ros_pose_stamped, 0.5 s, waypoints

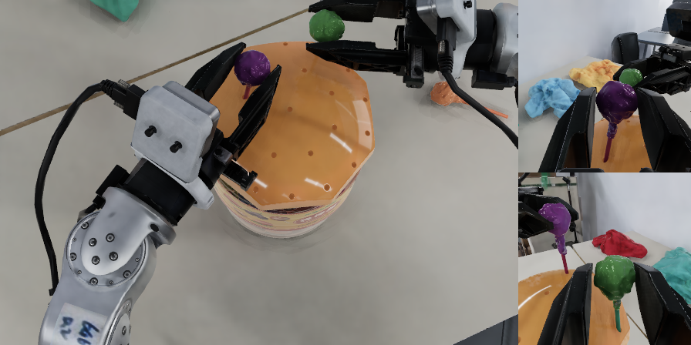R 382 -103 259, 48 88 -1, 88 -48 -1, 27. L 364 -36 283, 53 -85 -1, -85 -53 1, 27. Camera 151 51 824, 24 -11 -96, -40 -92 0
right_pose: {position: {x: 0.3819, y: -0.1034, z: 0.2595}, orientation: {x: -0.612, y: -0.361, z: -0.604, w: 0.362}}
right_gripper: {position: 0.0265}
left_pose: {position: {x: 0.3641, y: -0.0361, z: 0.2827}, orientation: {x: 0.623, y: -0.342, z: 0.614, w: 0.345}}
left_gripper: {position: 0.0266}

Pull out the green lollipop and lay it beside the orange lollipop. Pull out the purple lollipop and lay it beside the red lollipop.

right_pose: {position: {x: 0.3817, y: -0.1034, z: 0.2761}, orientation: {x: -0.610, y: -0.365, z: -0.602, w: 0.364}}
right_gripper: {position: 0.0240}
left_pose: {position: {x: 0.3642, y: -0.0362, z: 0.2987}, orientation: {x: 0.623, y: -0.345, z: 0.613, w: 0.342}}
left_gripper: {position: 0.0237}
